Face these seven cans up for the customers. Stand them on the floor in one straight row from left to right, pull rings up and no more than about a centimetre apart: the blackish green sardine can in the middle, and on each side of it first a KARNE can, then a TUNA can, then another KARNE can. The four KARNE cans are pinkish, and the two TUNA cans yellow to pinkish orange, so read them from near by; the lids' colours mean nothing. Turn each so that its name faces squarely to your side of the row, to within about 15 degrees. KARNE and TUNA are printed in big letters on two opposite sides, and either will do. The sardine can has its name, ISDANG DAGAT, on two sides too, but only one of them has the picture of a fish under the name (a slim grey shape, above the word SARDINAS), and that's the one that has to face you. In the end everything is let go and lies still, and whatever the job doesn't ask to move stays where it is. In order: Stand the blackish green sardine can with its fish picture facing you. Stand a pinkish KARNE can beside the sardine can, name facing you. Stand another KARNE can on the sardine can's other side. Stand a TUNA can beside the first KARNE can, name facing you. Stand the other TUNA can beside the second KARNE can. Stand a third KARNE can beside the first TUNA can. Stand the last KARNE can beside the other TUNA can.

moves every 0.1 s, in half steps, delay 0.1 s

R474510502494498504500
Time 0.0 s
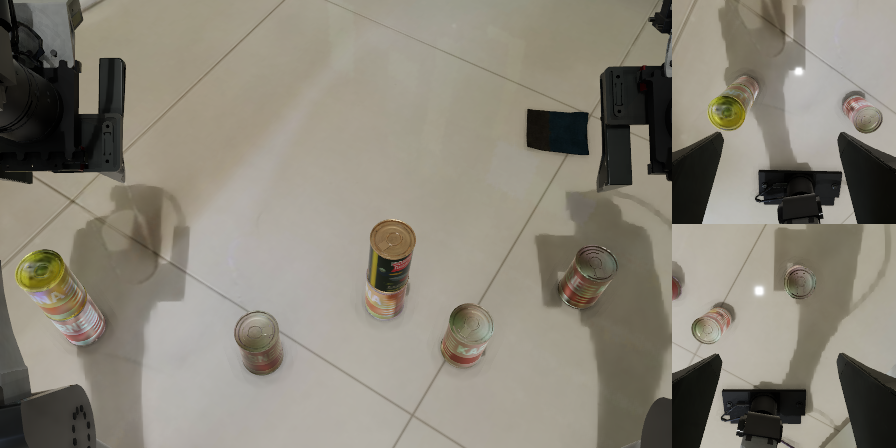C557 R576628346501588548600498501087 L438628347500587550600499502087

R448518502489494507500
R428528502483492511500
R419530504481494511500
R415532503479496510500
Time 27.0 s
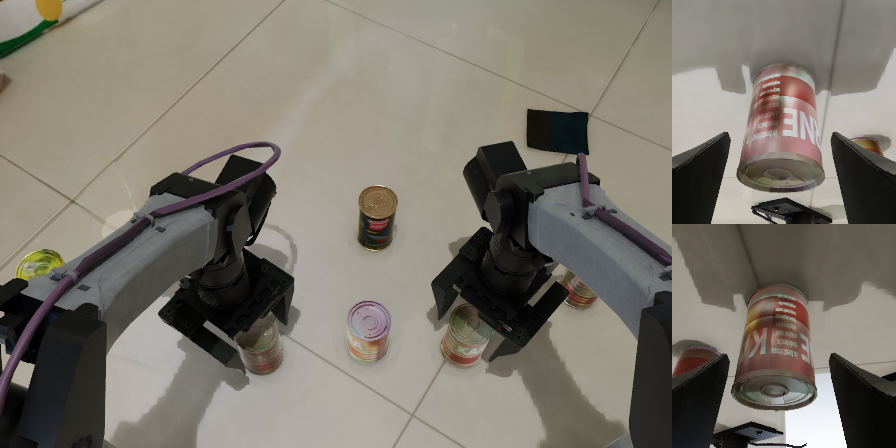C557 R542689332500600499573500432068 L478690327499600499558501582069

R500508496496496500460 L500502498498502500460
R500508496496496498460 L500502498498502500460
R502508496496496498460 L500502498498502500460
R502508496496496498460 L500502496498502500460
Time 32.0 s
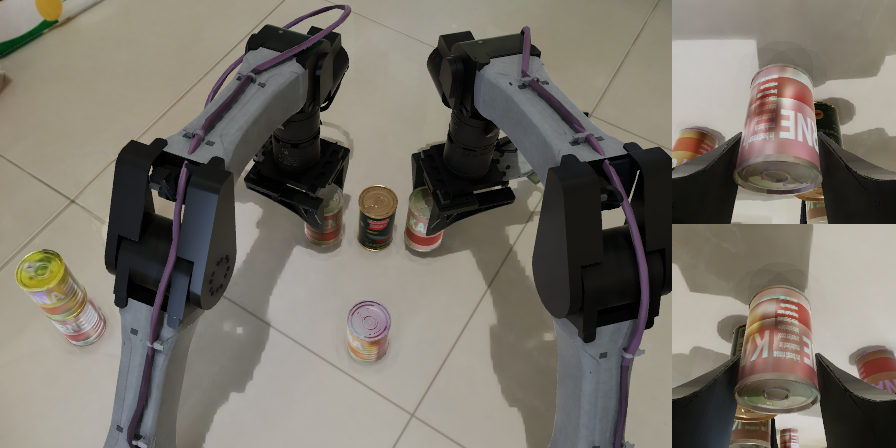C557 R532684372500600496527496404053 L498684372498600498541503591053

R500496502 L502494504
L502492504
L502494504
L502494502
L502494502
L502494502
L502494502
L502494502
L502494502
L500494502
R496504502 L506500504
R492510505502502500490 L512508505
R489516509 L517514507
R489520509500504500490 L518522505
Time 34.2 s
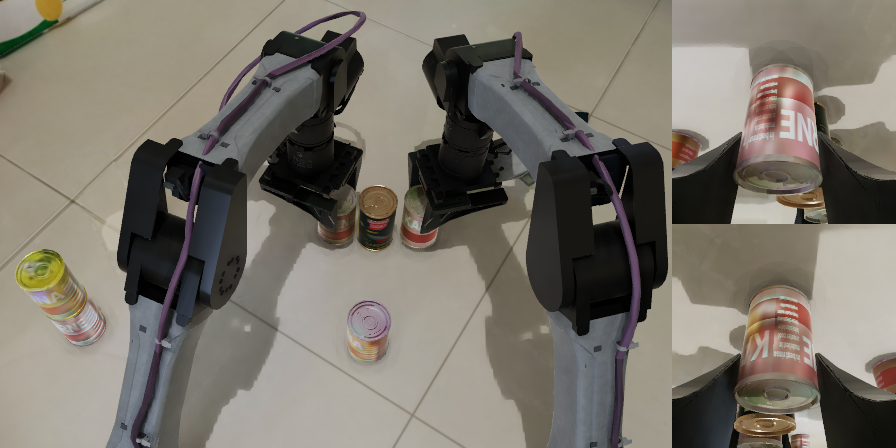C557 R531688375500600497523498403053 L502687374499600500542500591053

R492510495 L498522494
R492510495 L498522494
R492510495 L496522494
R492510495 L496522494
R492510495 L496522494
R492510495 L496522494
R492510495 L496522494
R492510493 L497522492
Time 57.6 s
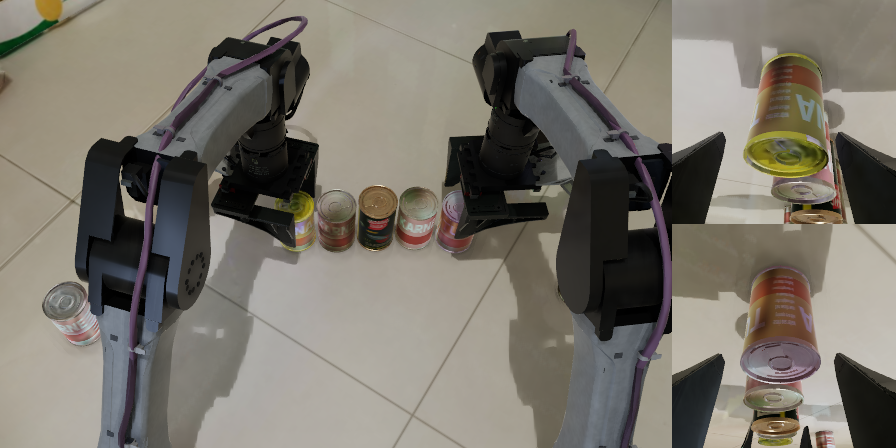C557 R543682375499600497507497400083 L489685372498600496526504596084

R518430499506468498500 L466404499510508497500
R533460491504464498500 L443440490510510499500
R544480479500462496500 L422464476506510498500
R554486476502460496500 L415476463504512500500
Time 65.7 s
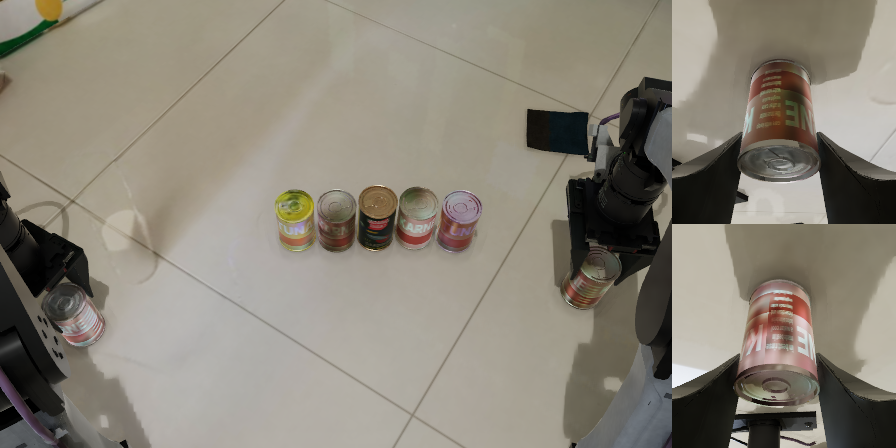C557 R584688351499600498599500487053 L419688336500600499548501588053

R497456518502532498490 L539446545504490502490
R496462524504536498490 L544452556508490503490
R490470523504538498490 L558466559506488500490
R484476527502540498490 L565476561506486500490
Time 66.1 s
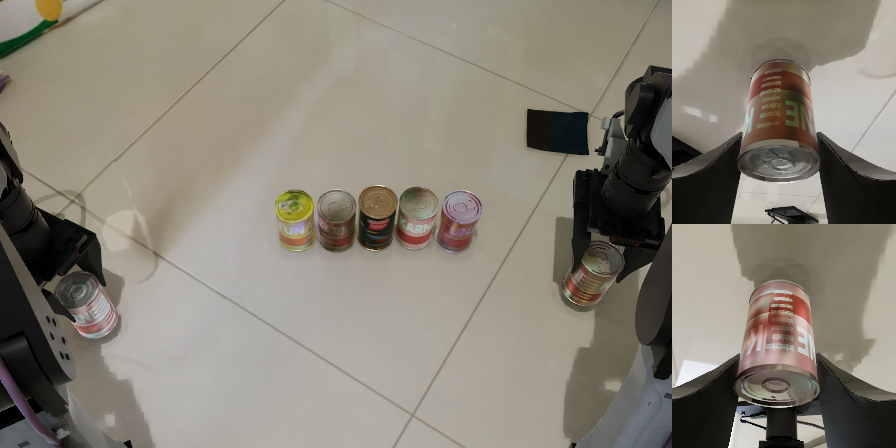C557 R583683351499600497597500476053 L425682339500600497545503589053

R480480531502540498490 L573482566504486500490
R477484532502540500490 L577488564502484498490
R473492534500540500490 L575492564502482498490
R467498534498540502490 L575492562502482498490
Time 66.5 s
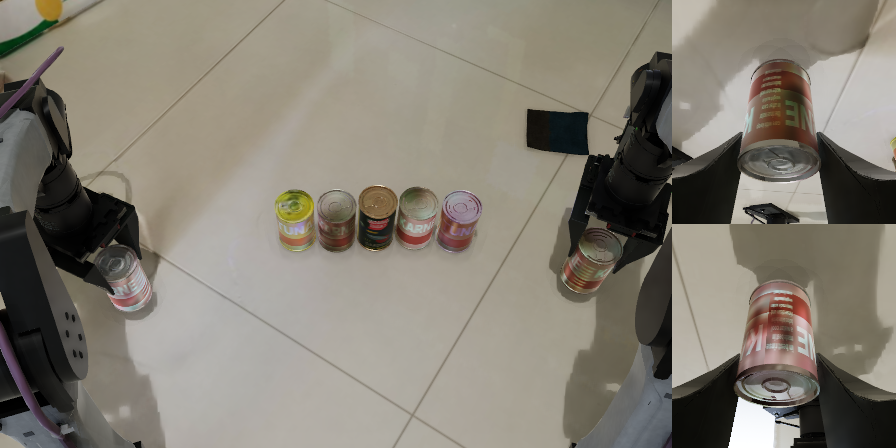C557 R582680354500600499591500458053 L436680347499600498542502591053

R463502533498540502490 L577490564502482498490
R463500533498540502490 L579490564500482498490
R465500533498540502490 L579492562500484498490
R465498535498540500490 L579492562502484498490
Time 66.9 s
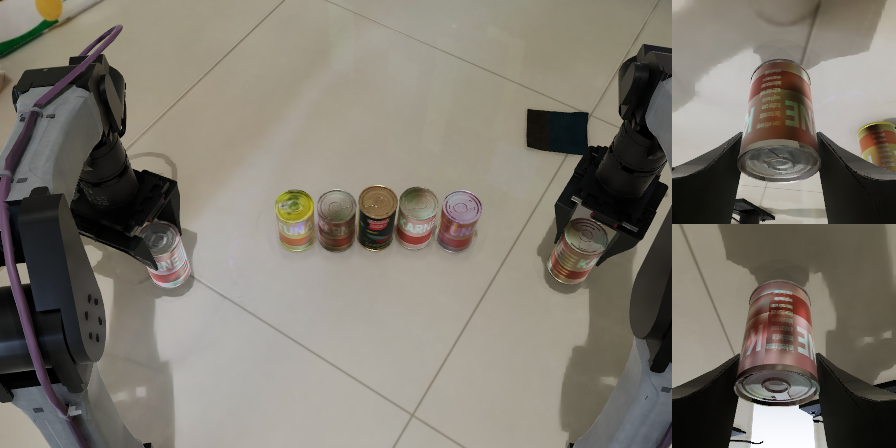C557 R578679357500600499581500442053 L448679356499600498538502593053

R463500535498540502490 L579492562502484498490
R463500535498540502490 L578492560502484498490
R461500539498546502490 L578494558500484498490
R459500541498550502490 L578498556500484498490
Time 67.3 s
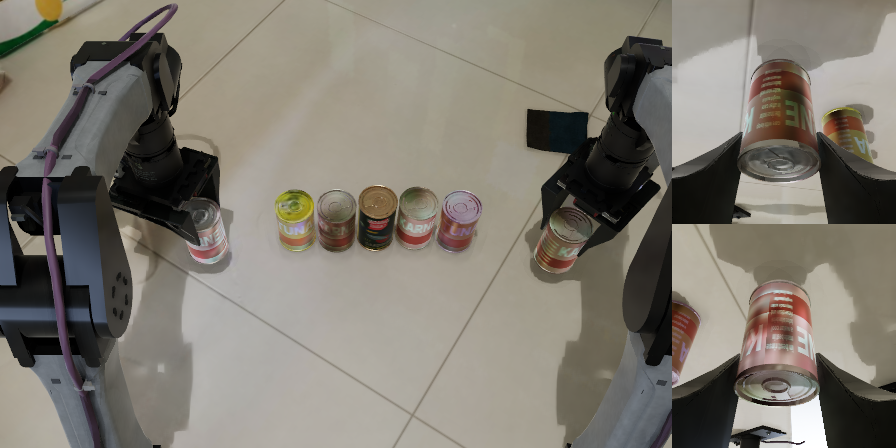C557 R574679361499600499569500428053 L460679364499600498533502594053

R465500533498540500490 L557500543502488498490
R463500533498542500490 L542508531502488498490
R461500537498546502490 L534514525500490498490
R457502543498552500490 L526518524500492498490
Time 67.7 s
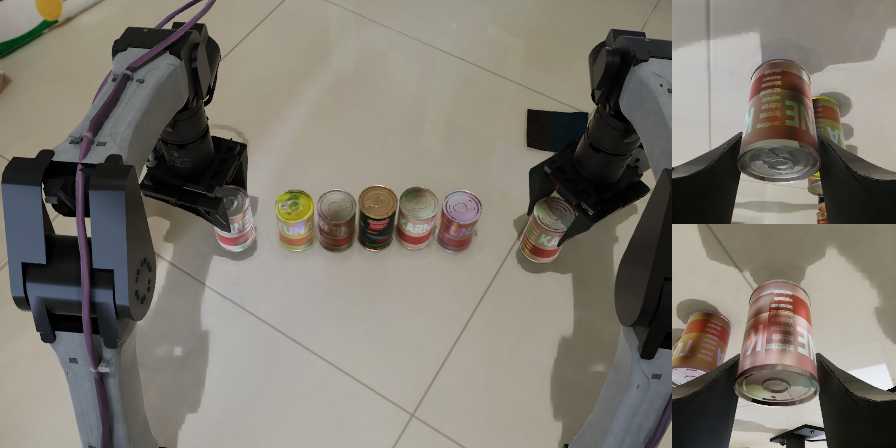C557 R569678365499600499553499415053 L467680369499600498528503596053

R457502541498552502490 L525520518
R465504533498542502490 L519514516
R472510530498538500490 L515508509
R476514524498534500490 L514508505
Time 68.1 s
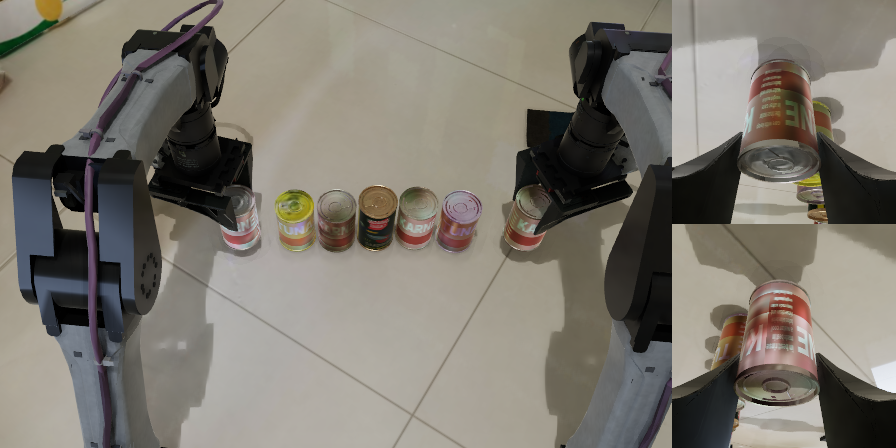C557 R565678369499600499531499405053 L468682371499600498526502597053

R478518522498530500490 L514508503
R480520519496526502490 L514508503
R485526517496524502490 L514508503
R485530513496524502490 L514508503
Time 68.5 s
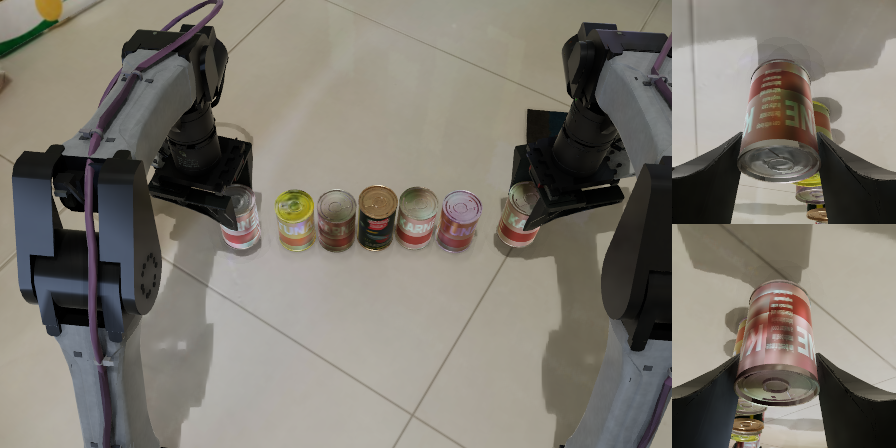C557 R563679371499600499519499402053 L468682371499600498526502597053

R485532509496522502490 L514508503
R486528501494516502490 L514508503
R486522499494508502490 L514506503
R486516501496504502490 L510502503
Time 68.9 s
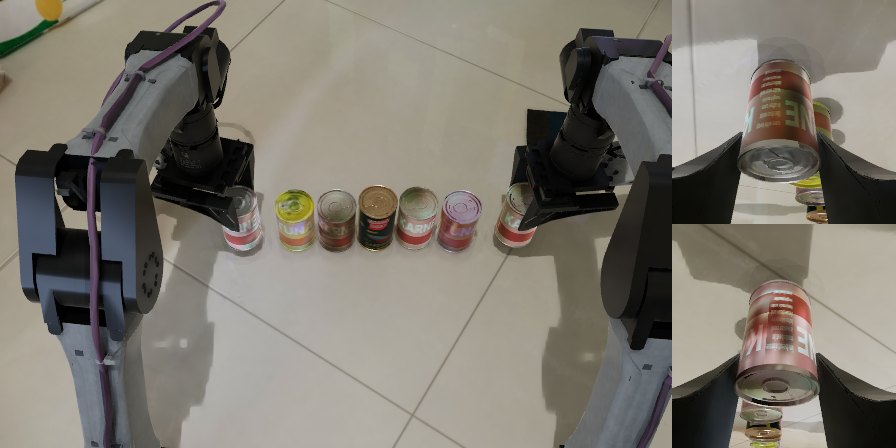C557 R563681372499600499510499401053 L469683371498600497526503597053

R486514501 L506498504
R486514501 L504496504
R486514501 L504496504
R486512501 L506496504
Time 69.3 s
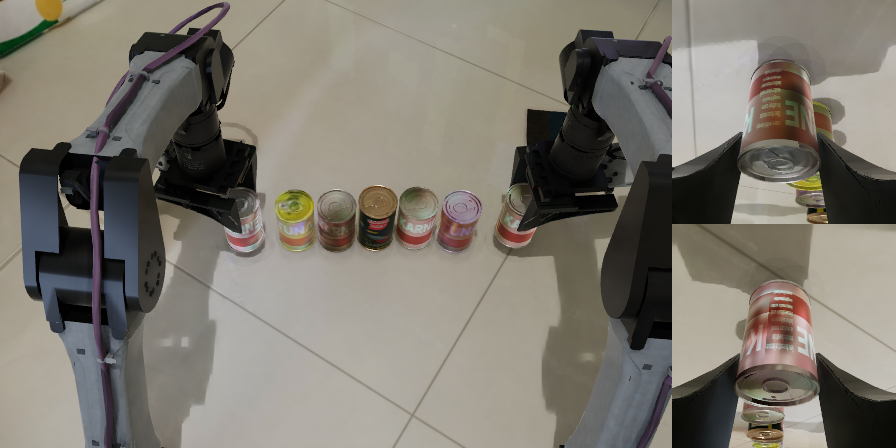C557 R563682372499600499509499400053 L470684371498600497526503597053

R488512501 L504496504
R492512501 L504496504
R492512499 L504496504
R492512499 L504496504
R492512499 L504496504
R492512499 L504496504
R492512499 L504496504
R492512499 L504496504
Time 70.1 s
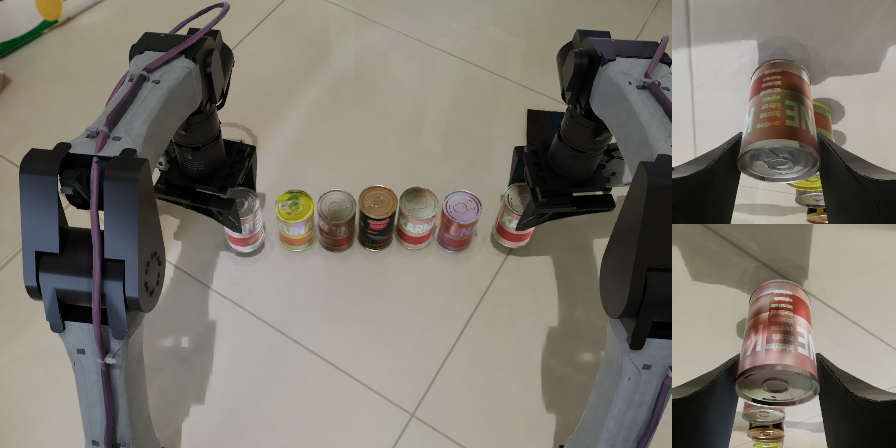C557 R563682372499600499509499400053 L470684371498600497526503597053

R492510499 L502496504
R496506500 L502496502
hold
hold
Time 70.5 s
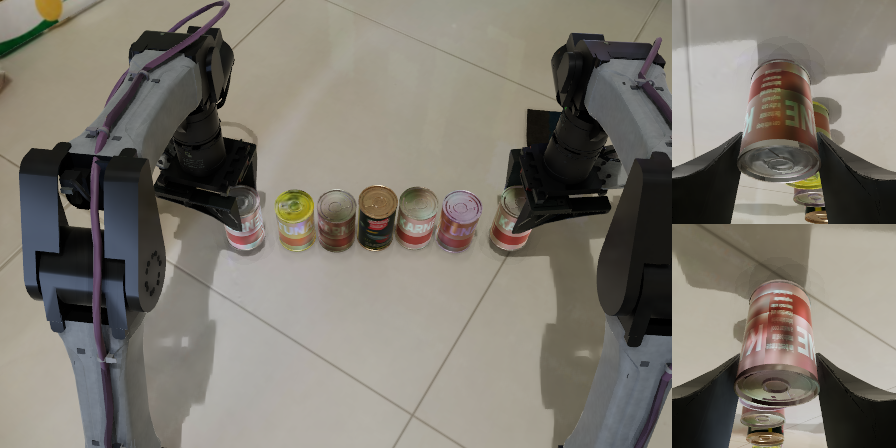C557 R562683372499600498509498400053 L470683372498600498526503597053

hold
R492504503 L506504502
R485508507500502500490 L511508507
R481512507 L515512509
R481512507 L513512507
R488510505 L510510505
R490510503 L508510505
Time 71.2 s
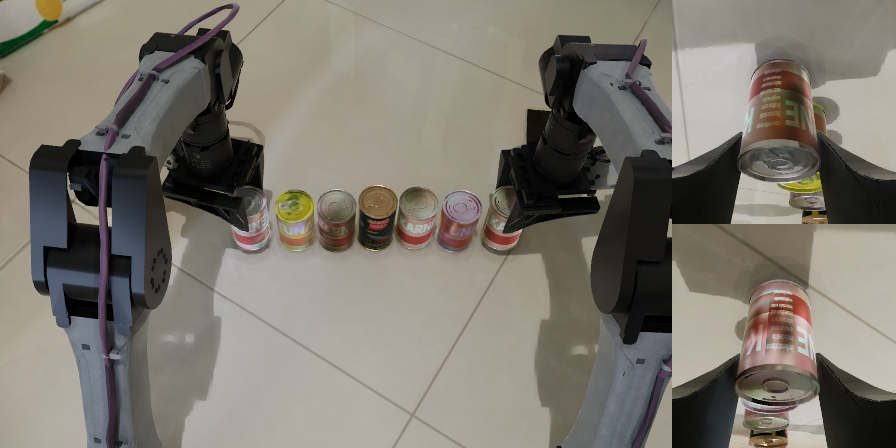C557 R559685373499600498509498400053 L472685373498600497526503596053

R492512503500504500490 L508512507
R494510502 L506510504
R494510502 L506510502
R494510502 L504510502
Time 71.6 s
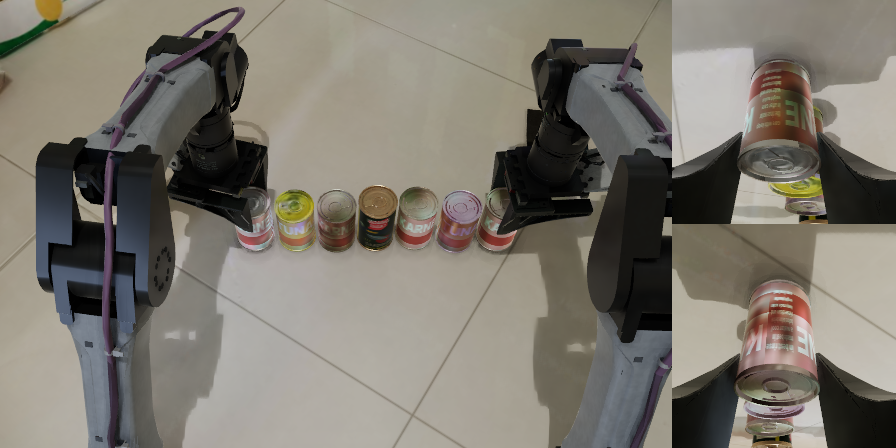C557 R558687374499600498507498400053 L473687373498600497526503597053

R496506502 L504506502
R498504500 L502506498
L500504496
L500504498
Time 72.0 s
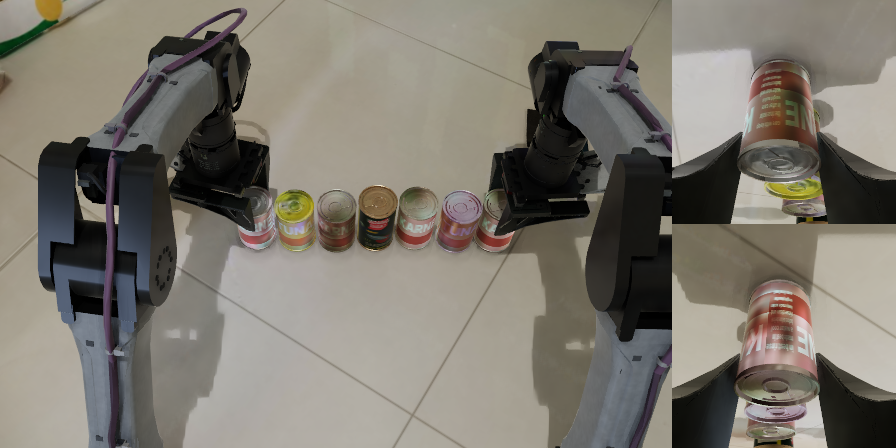C557 R557688374499600498507498400053 L474687374499600498526502597053

L500504498
L500504498
L500504498
L500504498
L500504498
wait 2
L500502496
hold
L498502496
L498502496
L498502496
L498502496
L498502496
L500502496
L500502496
L498502496
L498502496
L498502496
L500502496
L500502496
R500500500500500500531 L498502496500500500532
R500500500500500500531 L498502496500500500532
R500500500500500500526 L498502494498500500527
L497502492
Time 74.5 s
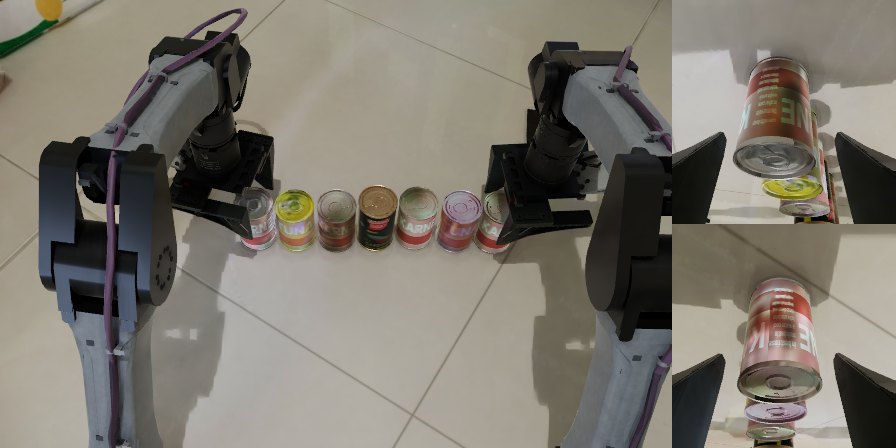C557 R557688374499600498507498400083 L474687375499600499526501597084

L496502494
L496502494
L496502494
R500468506502500500500 L496470500502500502500
R499438514506500500500 L498436506504500502500
R501400514508494501500 L491396507508504501500
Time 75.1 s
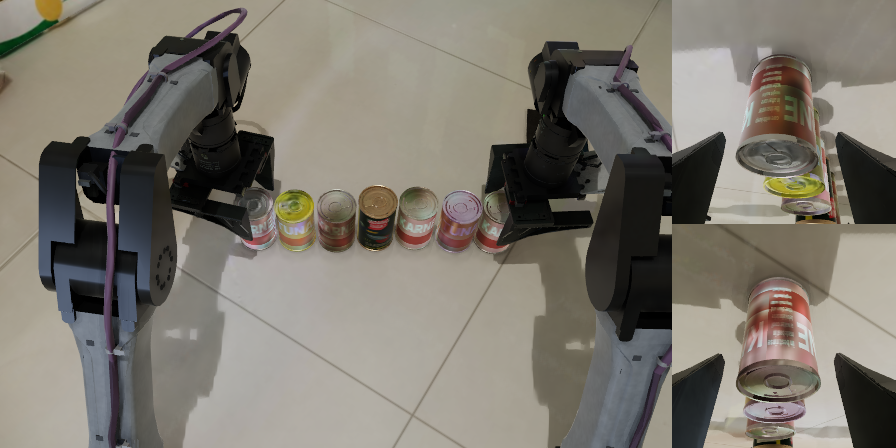C557 R557685373499600496507496400083 L474684374500600497526503597084

R503376514510490501500 L488376505510508501500
R515392493508484499500 L467398483508512501500
R528414478510480499500 L450424472508514501500
R539430459506478498500 L433438459506516500500
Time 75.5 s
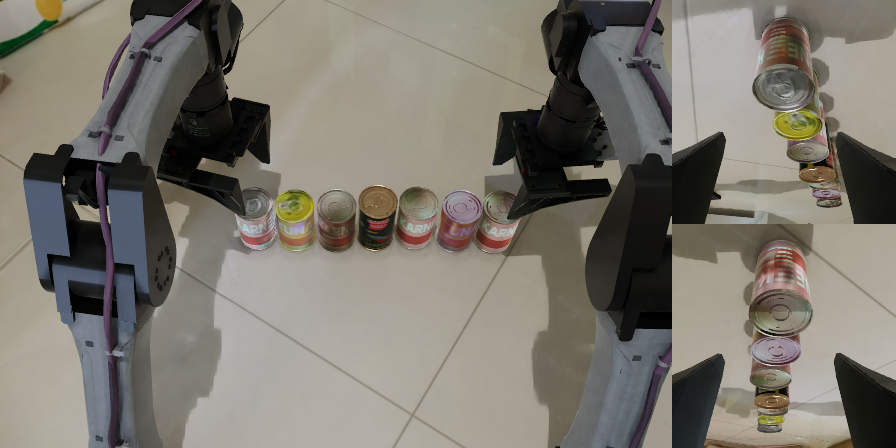C557 R557672373499600497511497401083 L473670373500600498529502596084

R535434469510484499500 L447448466506512500500
R541428465512484499500 L447450456504514502500
R542428455510482499500 L446456444500516502500
R546428445506480498500 L435456437500518502500
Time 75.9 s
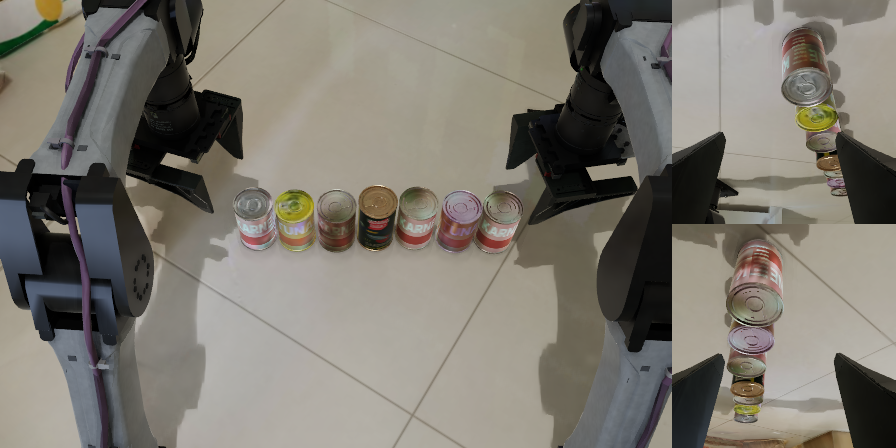C557 R562665367499600496520496402083 L464663368500600499534500594084

R537438459508484499500 L448460452502514502500
R533446462508484499500 L453462454502514502500
R529450466508486499500 L459470455500514502500
R529450464508486499500 L457472455500514502500
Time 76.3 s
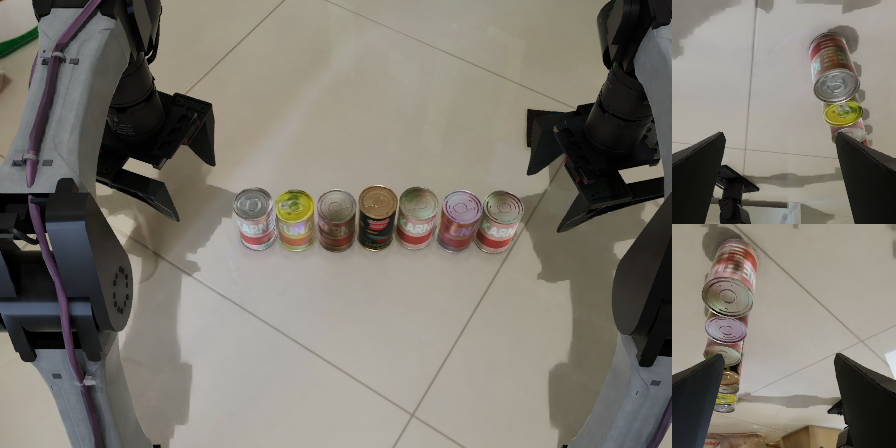C557 R566660362499600496526496404083 L457658363500600500538500593084

R527452468508488499500 L461472459500512502500
R522466472508490499500 L469482461500510502500
R520478475506492498500 L473492466500510502500
R518484475504492498500 L476498468500508502500
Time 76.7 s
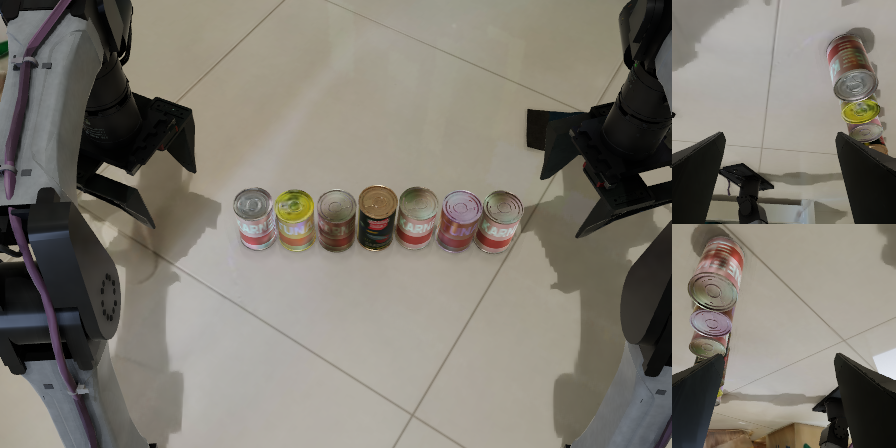C557 R568657358499600496531497405083 L452656358500600499541501591084

R516488477504494498500 L478498472502508502500
R515492483504494498500 L483500481502506502500
R513494487506496498500 L487504483
R513496489506496498500 L489508485
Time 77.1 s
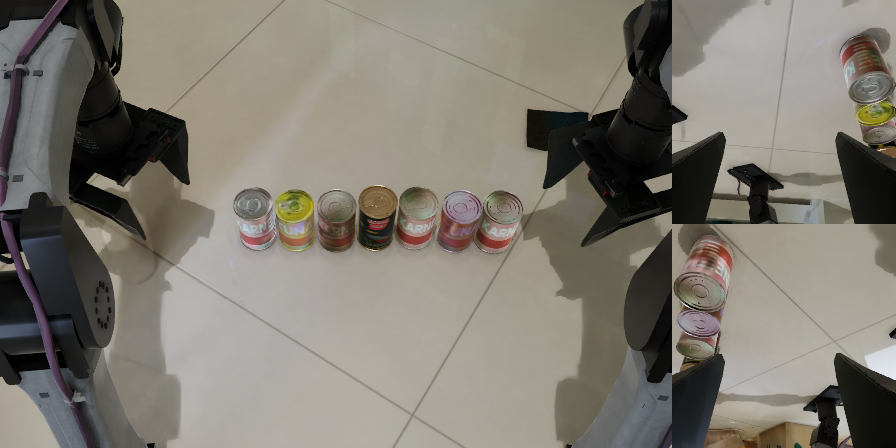C557 R569658356498600495534496406083 L451657356501600497544502590084

R511494489506498498500 L491504485
R511488491506498498500 L491496485
R511482491506498498500 L491492487
R511480491506500498500 L489490487
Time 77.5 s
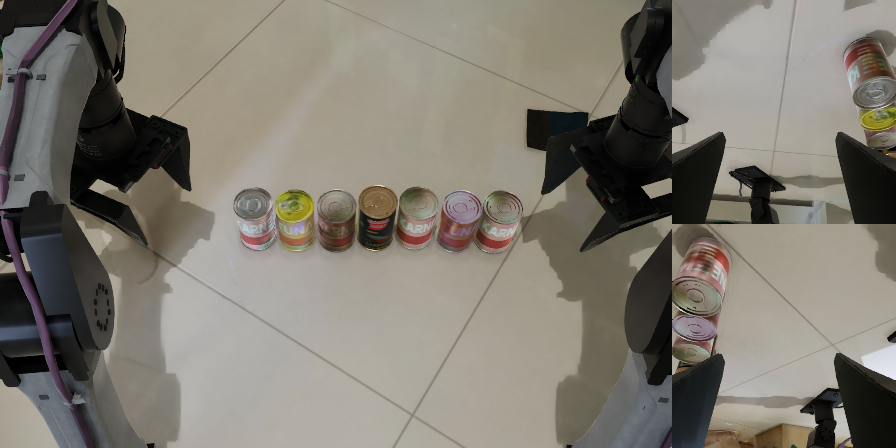C557 R569660355498600494535495407083 L451659355501600497544503590084

R511480493506500498500 L491490489
R511480493506500498500 L491490489
R511480493506500498500 L491490489
R511480493506500498500 L491490489
R511480493506500498500 L489490489
R511480493506500498500 L491492491
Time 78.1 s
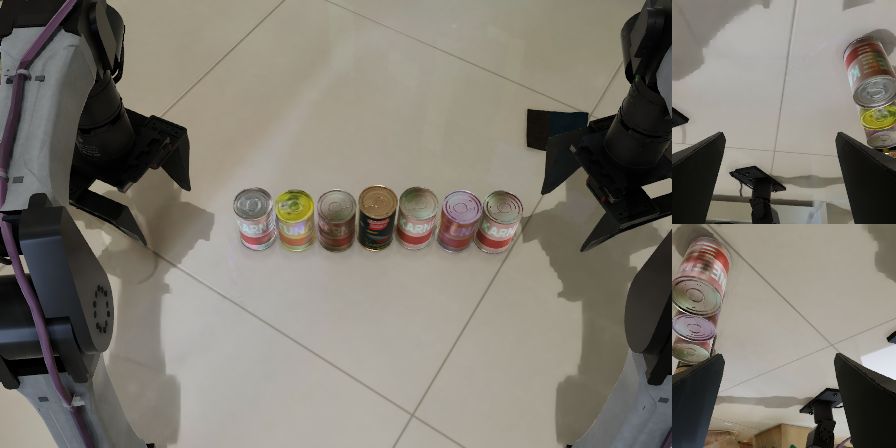C557 R569660355498600494535495407083 L450659355501600497544502590084

R509482493506500498500 L492496493
R504486496 L494500496
R502494498 L494502496
L494500496
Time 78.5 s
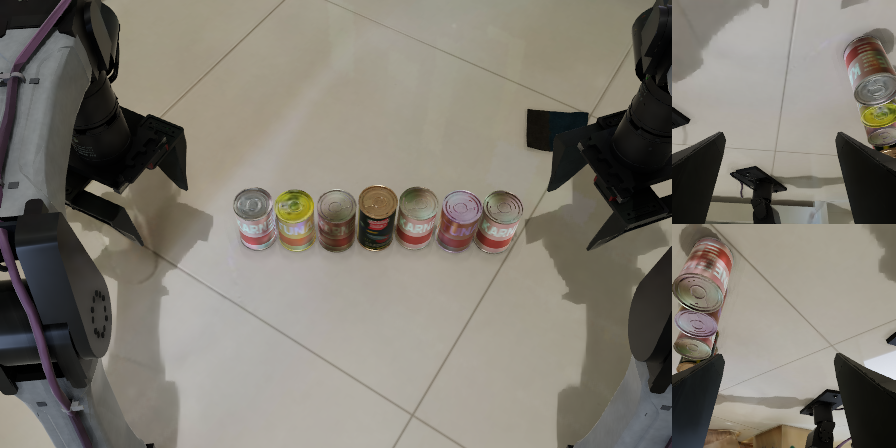C557 R570658355499600497535498407083 L450658354500600498545501590084

L494500496
L494500496
L494500496
L494500496
L494500496
L494500496
L496500498
hold
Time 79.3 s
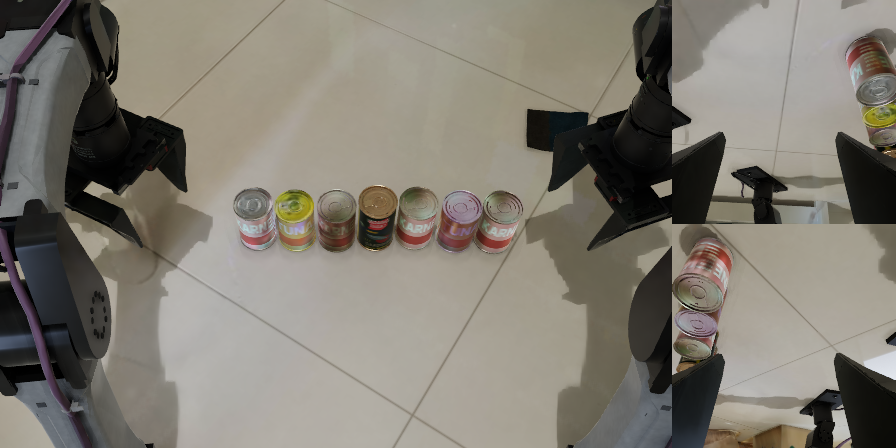C557 R571658355499600497535498407083 L450658354501600498545502590084

hold
hold
hold
hold
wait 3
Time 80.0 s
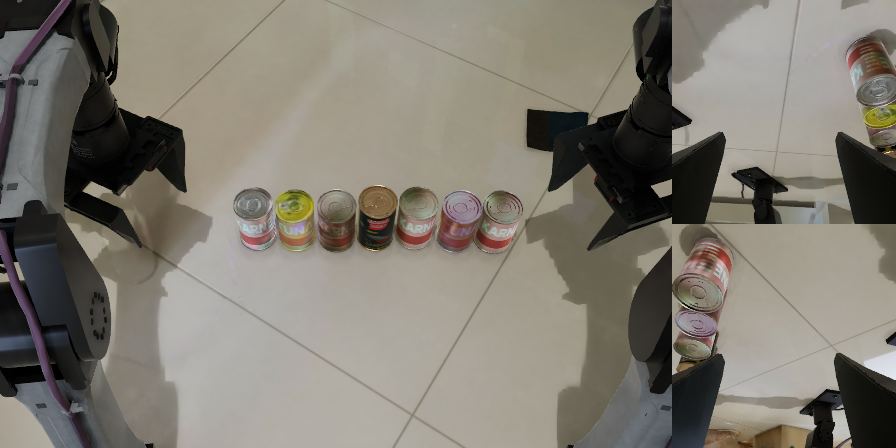C557 R571658355499600497535498407083 L450658354500600498545502589084

hold
hold
hold
hold
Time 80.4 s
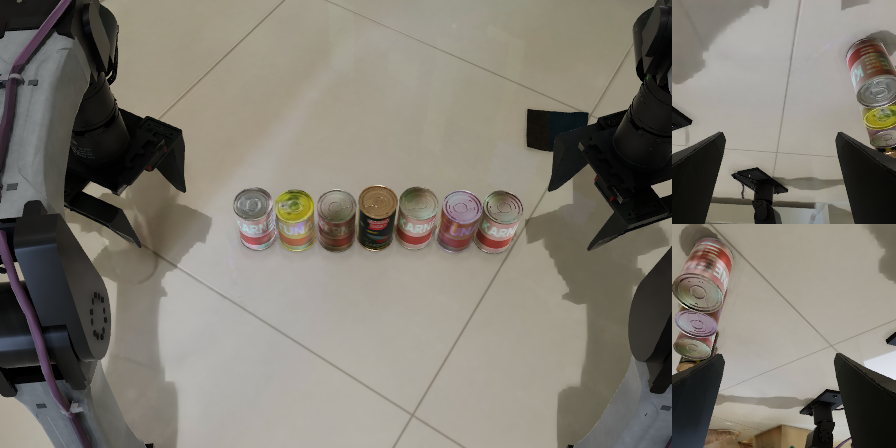C557 R571658355499600497535498407083 L449658354500600498545502589084

hold
hold
hold
hold
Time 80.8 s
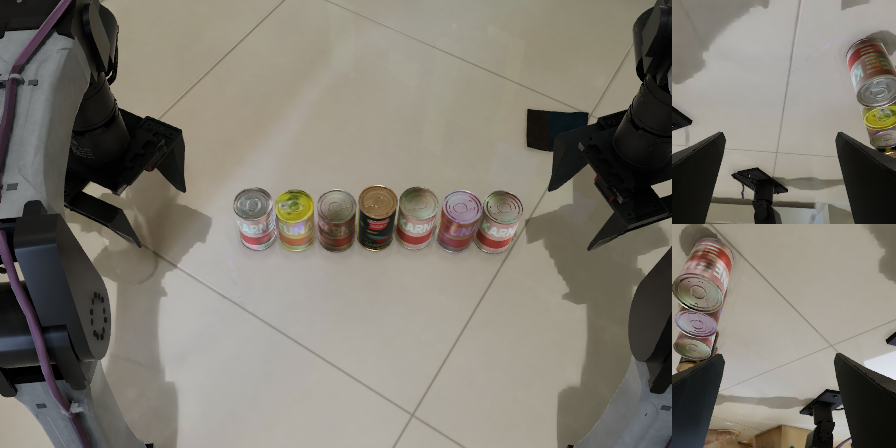C557 R571658355499600497535498407083 L449658354500600498545502589084

done
